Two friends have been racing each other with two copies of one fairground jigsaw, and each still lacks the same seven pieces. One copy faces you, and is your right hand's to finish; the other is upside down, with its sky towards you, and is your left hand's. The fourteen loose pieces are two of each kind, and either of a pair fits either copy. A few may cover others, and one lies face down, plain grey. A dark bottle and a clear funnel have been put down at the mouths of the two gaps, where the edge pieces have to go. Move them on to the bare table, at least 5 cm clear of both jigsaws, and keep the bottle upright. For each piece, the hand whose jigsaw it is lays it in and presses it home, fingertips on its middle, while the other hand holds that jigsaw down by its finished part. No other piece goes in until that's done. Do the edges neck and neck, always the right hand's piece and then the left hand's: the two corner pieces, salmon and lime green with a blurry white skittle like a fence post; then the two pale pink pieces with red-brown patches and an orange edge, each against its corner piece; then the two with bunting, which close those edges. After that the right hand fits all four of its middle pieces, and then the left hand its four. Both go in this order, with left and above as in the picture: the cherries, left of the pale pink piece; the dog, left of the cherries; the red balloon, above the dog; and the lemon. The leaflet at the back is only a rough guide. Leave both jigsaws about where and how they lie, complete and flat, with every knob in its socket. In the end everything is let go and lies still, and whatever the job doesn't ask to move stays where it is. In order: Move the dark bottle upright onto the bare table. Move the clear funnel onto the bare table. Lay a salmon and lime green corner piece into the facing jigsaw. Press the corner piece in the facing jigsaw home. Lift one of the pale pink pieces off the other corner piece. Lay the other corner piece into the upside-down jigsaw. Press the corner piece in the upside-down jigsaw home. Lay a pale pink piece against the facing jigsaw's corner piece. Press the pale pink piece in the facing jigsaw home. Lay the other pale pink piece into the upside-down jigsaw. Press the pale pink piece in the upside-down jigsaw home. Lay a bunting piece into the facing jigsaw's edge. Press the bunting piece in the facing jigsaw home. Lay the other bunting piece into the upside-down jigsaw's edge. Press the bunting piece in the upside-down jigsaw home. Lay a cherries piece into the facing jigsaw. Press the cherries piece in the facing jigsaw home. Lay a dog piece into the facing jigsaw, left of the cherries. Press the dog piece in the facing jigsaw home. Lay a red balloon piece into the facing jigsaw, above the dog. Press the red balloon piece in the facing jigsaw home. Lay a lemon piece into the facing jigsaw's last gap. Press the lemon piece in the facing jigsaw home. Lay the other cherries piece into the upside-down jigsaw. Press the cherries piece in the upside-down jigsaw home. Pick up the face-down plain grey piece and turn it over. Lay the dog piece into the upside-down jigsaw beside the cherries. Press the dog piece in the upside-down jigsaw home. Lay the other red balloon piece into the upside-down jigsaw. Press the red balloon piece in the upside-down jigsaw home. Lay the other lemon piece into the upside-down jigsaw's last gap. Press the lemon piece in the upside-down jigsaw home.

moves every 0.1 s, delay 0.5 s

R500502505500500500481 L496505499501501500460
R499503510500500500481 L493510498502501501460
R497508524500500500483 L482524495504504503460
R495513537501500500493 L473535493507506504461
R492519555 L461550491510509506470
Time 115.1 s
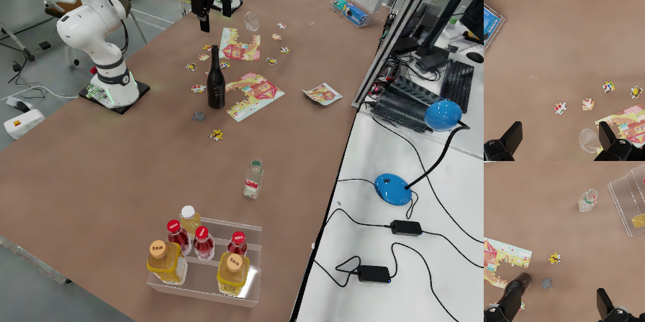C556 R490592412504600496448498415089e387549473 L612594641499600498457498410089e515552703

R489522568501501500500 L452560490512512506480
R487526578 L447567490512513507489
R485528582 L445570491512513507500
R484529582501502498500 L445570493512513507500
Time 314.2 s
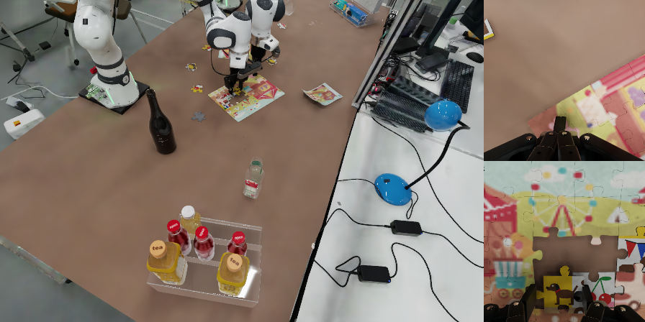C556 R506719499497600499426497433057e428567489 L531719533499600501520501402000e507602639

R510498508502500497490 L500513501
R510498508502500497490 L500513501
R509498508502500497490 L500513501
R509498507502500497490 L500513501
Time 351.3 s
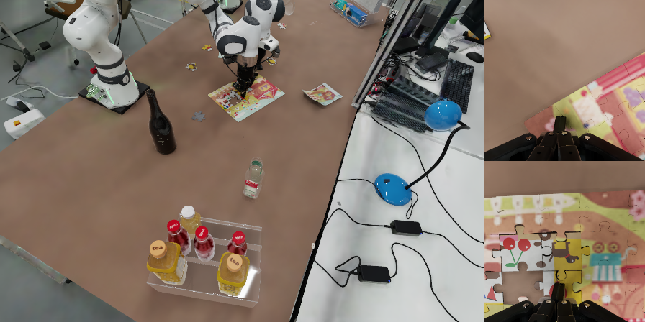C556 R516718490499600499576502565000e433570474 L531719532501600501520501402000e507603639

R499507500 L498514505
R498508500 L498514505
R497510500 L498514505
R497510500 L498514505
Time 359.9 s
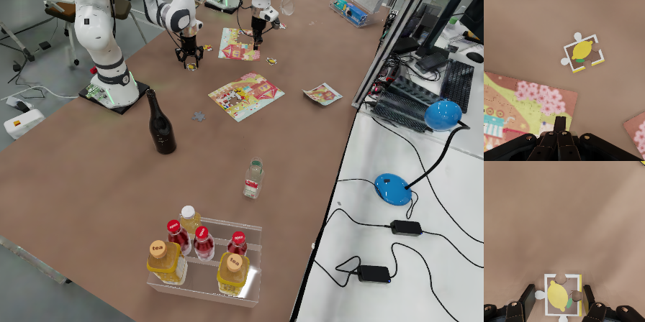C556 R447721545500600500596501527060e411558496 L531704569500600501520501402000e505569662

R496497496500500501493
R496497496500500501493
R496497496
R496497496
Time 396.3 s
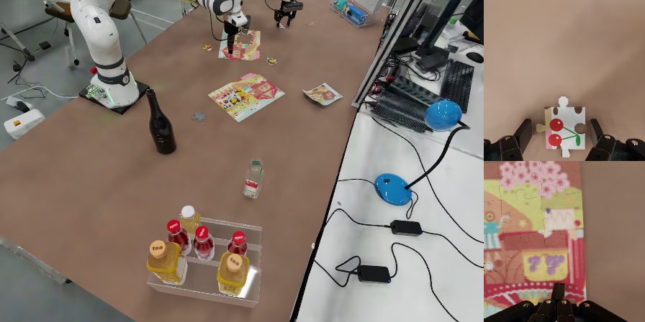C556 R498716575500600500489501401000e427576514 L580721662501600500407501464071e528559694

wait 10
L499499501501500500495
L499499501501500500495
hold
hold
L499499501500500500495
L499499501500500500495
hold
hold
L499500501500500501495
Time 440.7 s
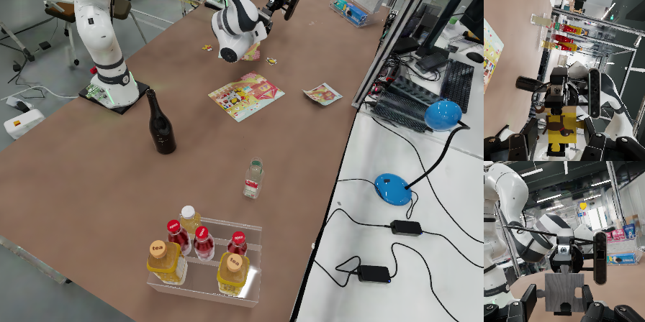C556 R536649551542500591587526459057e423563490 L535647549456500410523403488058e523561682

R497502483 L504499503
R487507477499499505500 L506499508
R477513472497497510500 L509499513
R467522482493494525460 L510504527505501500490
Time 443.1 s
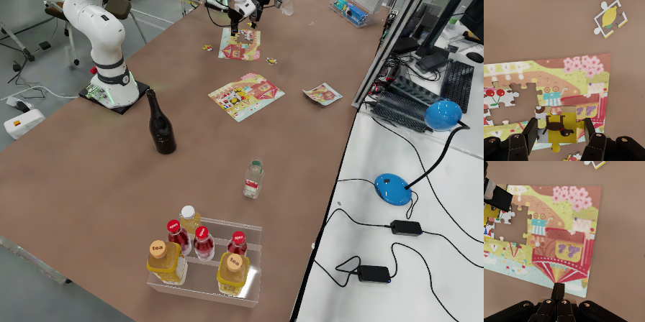C556 R500689572495597526504526403000e412564511 L526690598477596487492485402058e505553691

R512533494497504498500 L500540515503499500490
R510520497499503499500 L500527513503499500490
R508512499500503499500 L500518510
R507507500501503499500 L500513508
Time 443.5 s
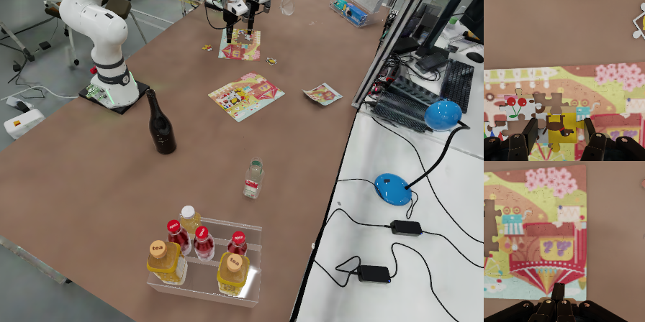C556 R496703577498600505493505400000e411570522 L523703606499600499492498400058e506554687

R505506500502503500500 L500511508
R504507500502503500500 L501510509
R504507500502503500500 L501509509
R504508500501503500500 L501509509
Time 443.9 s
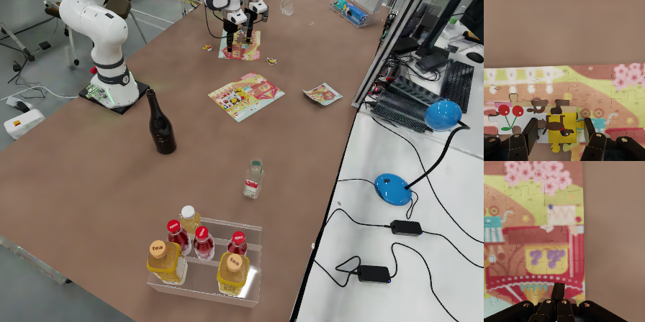C556 R497714575499600500492500400000e414577528 L523715608500600499493499400058e511558680

R504508500501503500500 L501508509
R504507501501503500500 L500507509
R504506501502503500500 L500506509
R504505501502503500500 L500505509
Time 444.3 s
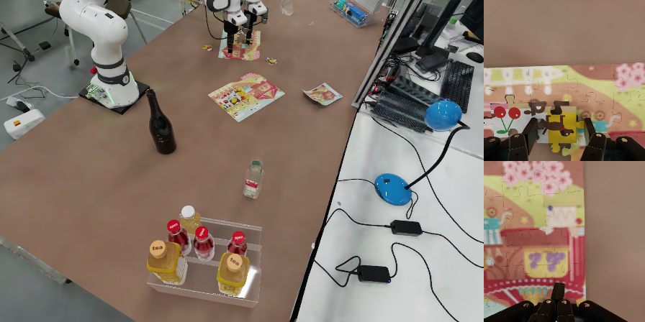C556 R497715575500600500492500400000e415578529 L523717608500600499493499400058e512560678

R504505500502503500500 L501505509
R504504500502503500500 L501505509
R504504500502503500500 L500504509
R504504500502503500500 L500503507
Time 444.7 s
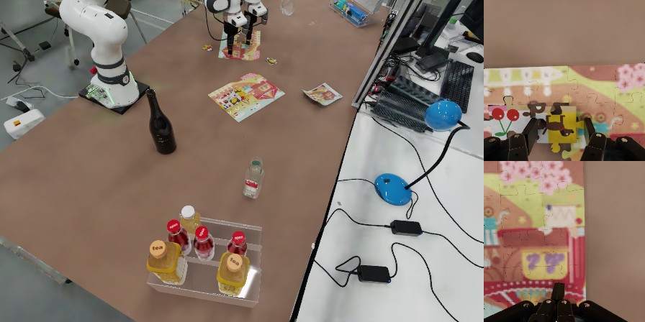C556 R497717575500600499492499400000e415578529 L523718608500600499493499400058e512560677

R503504500502503500500 L499501506
R503504500 L499500505
R503505500 L499499504
R503505500 L500498503
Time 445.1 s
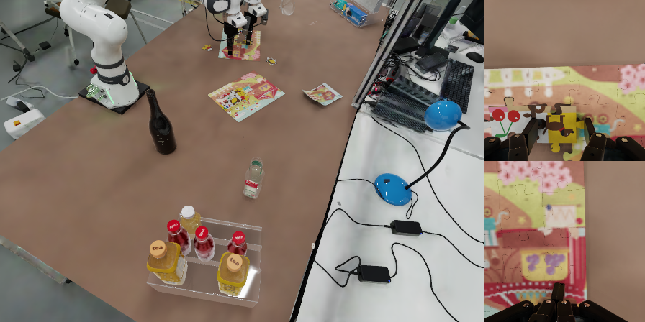C556 R498718575500600500492500400000e415579529 L523719609500600500493500400058e513560676

R503505500 L500498503
R503504499 L500498503
R503504499 L500498503
R502505498 L500498503
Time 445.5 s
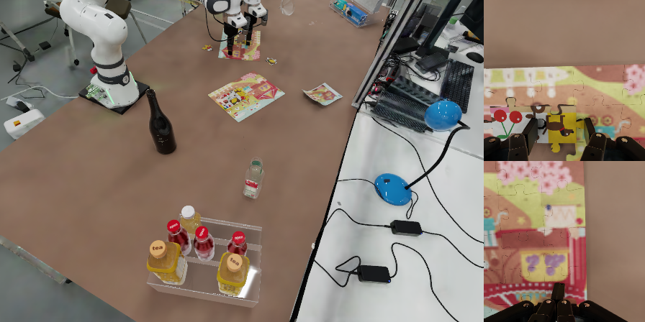C556 R498718575500600500491500400000e416579529 L523719609500600501493501400058e513561676

R501506498 L500498503
R499508497 L500498502
R499509497 L500498500
R498511496 L500498500
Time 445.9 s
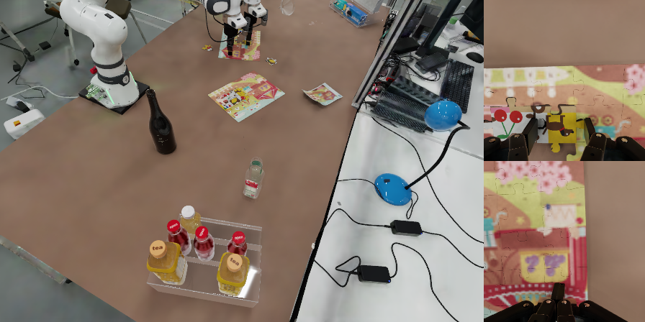C556 R498719575500600500490500400000e416579530 L523719609500600501493501400058e513561676

R498512496
R498512496
R498512496
R498512496
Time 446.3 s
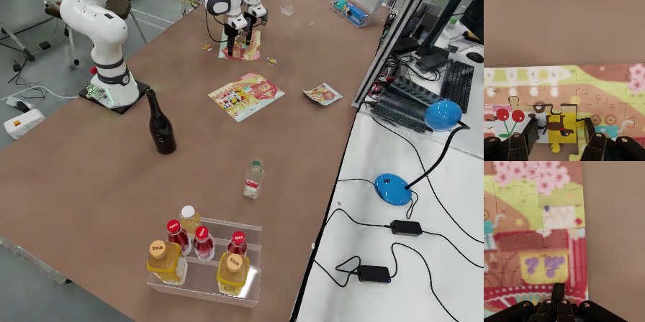C556 R498719576499600501489501401000e416579529 L523719610500600502493502400058e513561676

R498512496
R498512496
R497512496
R498512496
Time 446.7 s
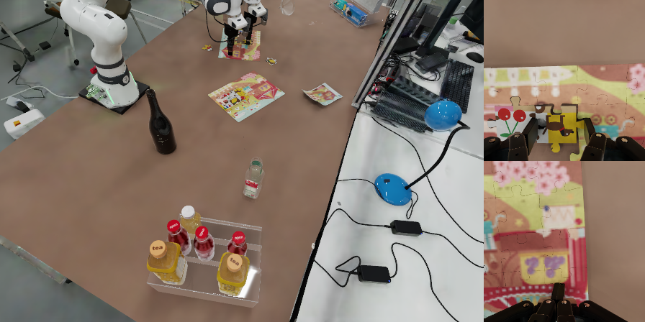C556 R498719576499600502488502401000e416579529 L523719610500600501493501400058e512560677

R498512496
R498512496 L500501499
R498512496 L500501498
R498512496 L500501498
R497512496 L500501498
R498512496 L500501498
R498512496 L500501498
R498512496 L500501498
R497512496 L500501498
R497512496 L500501498
R498512496 L500501498
R498512496 L500501498
R497512496 L500501498
R497512496
R498512496
R498512496
R497512496
R497512496
R497512496
R497512496
R497512496
R498512496
R497512496
R498512496 L500499500500500500514
R497512496
R497512496
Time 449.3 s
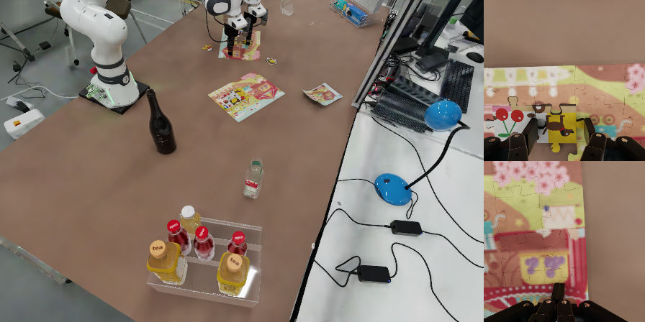C556 R498719576499600502488502401000e416579529 L523719610500600501493501400058e512561676

R498512496 L500500501500500500496
R497512496 L500500501500500500488
R497512496 L500500501500500500488
R497512496
R497512496
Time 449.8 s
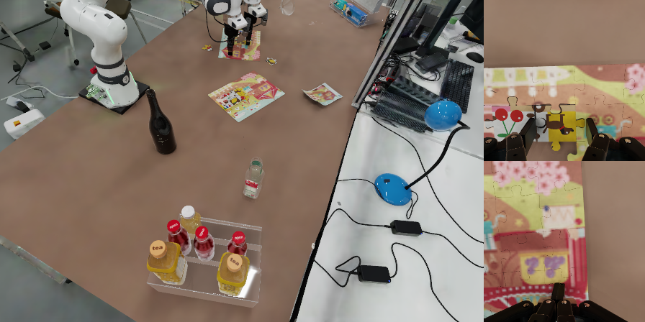C556 R498719576499600502488502401000e416579529 L523719610500600501493501400067e512561676

R497512496
R497512496
R497512496 L500496501500500500505
R497512496 L500493501500500500505
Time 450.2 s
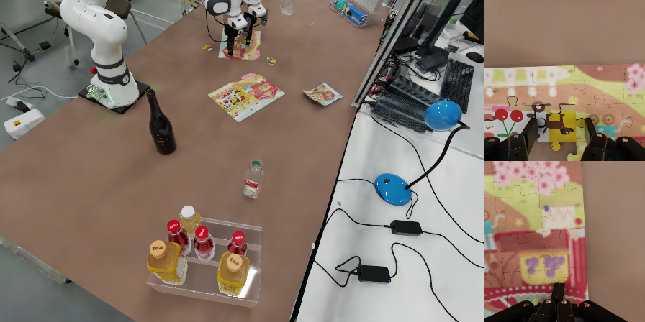C556 R498719576499600502488502401000e416579529 L523719610500600501493501400059e512561676

R497512496 L499490502500500500460
R497512496 L499488503500500500460
R497512496 L500489503499500500460
R497512496 L502492503499500500460
R497512496 L502495505499500500460
R497512496 L502497506500501500466
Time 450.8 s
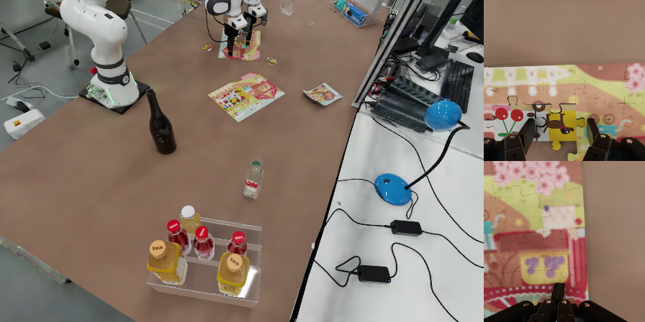C556 R498719576499600502488502401000e416579529 L522719610500600502493502400063e512561676

R497512496 L502498506500501500476
R497512496 L502499505500501500485
R497512496 L502500505500501500495
R497512496 L502501505
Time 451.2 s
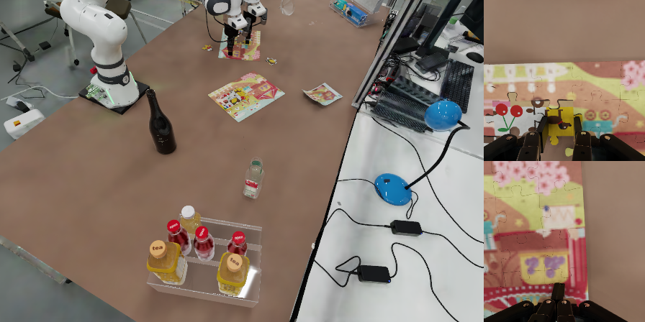C556 R498719576499600502488502401000e416579529 L522718609500600501494501400028e512560677

R497512496 L502502505
R497512496 L503502505
R497512496 L503503504
R497512496 L503504504
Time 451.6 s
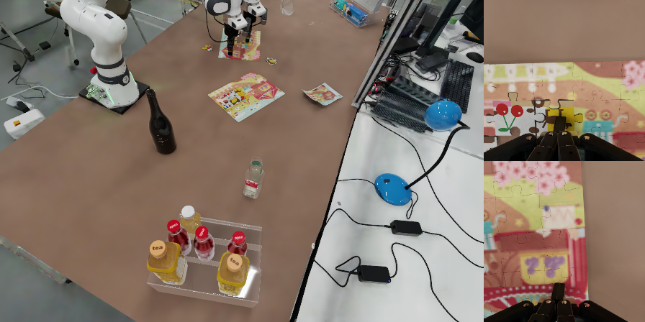C556 R498719576499600502488502401000e416579529 L522718609500600502494502400000e512560677

R497512496 L503504505
R497512496 L503504505
R497512496 L503505505
R497512496 L502506506
R497512496 L502508506
R497512496 L502509507
R497512496 L502509507
R497512496 L502509507
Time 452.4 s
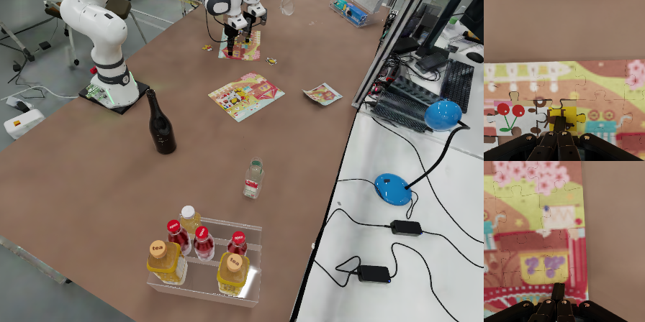C556 R498719576499600502488502401000e416579529 L521719610500600502494502400000e512560677

R497512496 L502509507
R497512496 L502509507
R497512496 L502509507
R497512496 L502509507
R497512496 L502509507
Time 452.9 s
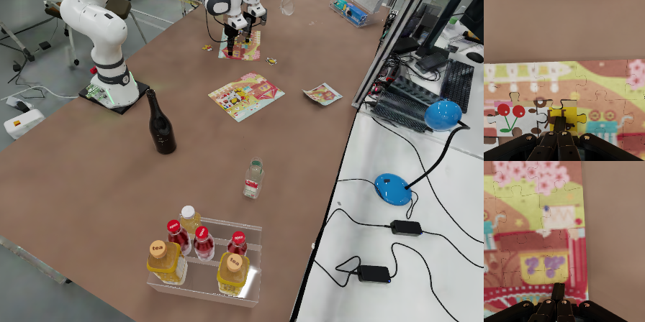C556 R498719576499600502488502401000e416579529 L522719610500600503493502400000e512560677

R497512496 L502509507
R499504498 L502509507
R500495500 L502509507
R500491500 L501502503
R500488499 L500496500
R501482489 L500490500499501500540
R501477479 L499485500499503500540
R502476460 L493477498499513500540
R501477443 L489471497499523500540
R500481431498498501500 L477470493499534500540
R499484426498497501500 L467473490499542500540
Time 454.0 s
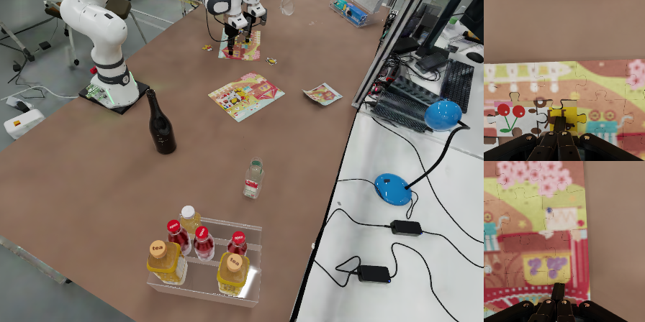C556 R499718576500600502489502401000e416579529 L521719610500600502493502400001e512560677

R497487434498497500500 L458480487499547500536
R495489444499497500500 L454486485499550500527
R492490460499497500500 L454491483499551500518
R491491472499497500500 L455495481499552500509
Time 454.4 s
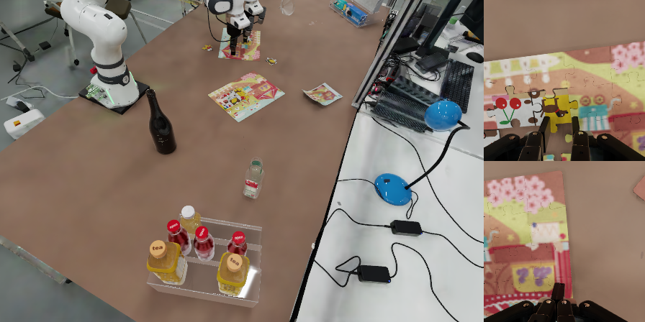C556 R502714568501600503487503401000e417576525 L518714608500600502480502402033e510558679

R490492483499497500500 L454498479500552499500
R491492489499497500500 L453500478500553500500
R492493492499497500500 L451503476500553500500
R492493492499497500500 L451505476500553500500
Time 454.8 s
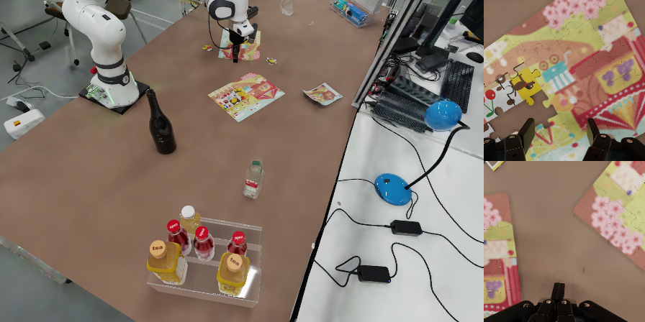C556 R505713550500600502486502401000e418572519 L503709604500600501439501421069e505557681

R492493492499497500500 L451508475500552500500
R492493492499497500500 L451511475501552500500
R494493493 L458517477501547501500
R496494495 L464522480501542501500
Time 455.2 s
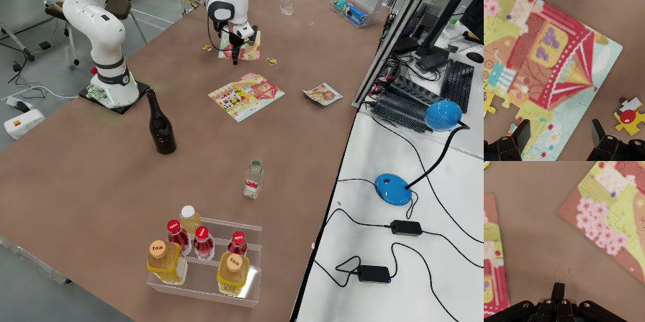C556 R505713546500600502487502401000e418571517 L488707599501600500408501462074e503557679

R498496497 L479525485501528501500
R499499499 L489526489501517501500
L498522492501510501500
L501518493500506500500
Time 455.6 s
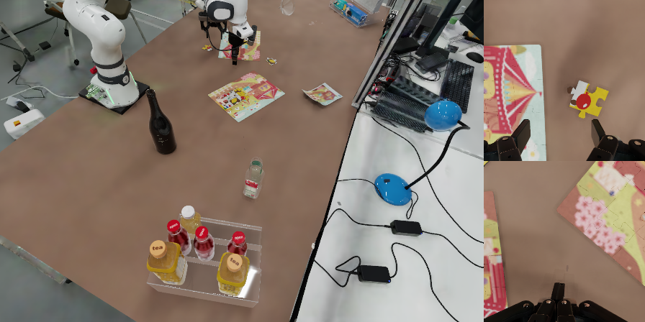C556 R504712545500600502488502401000e418570516 L473708594502600499401502512074e503561673

R501502501 L502514493499505500500
R501502501 L501510493499504500500
R501502501 L500507493499503501500
R502501501 L500505494498503501500
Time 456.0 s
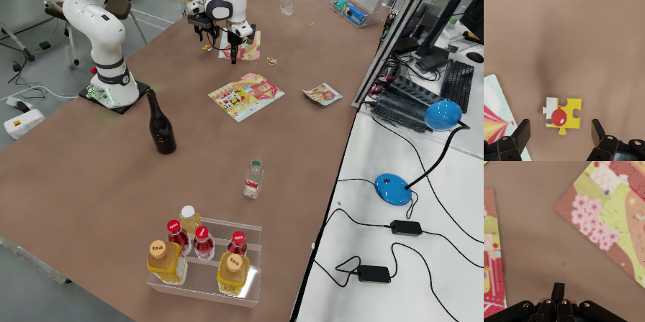C556 R503710544500600502489502401000e417568514 L465714591501600500407501538074e504566665

R502502500 L500504494498503501500
R502502500 L500504494498503501500
R502502500 L500503495498503501500
R502502500 L499503495
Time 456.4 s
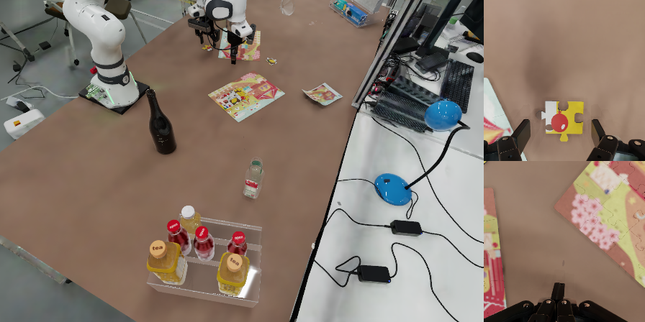C556 R503710544500600502490502401000e417568514 L466717591502600501408501540074e505568662

R502501501 L499503496
R502501501 L499502498
R502500501
R502500501
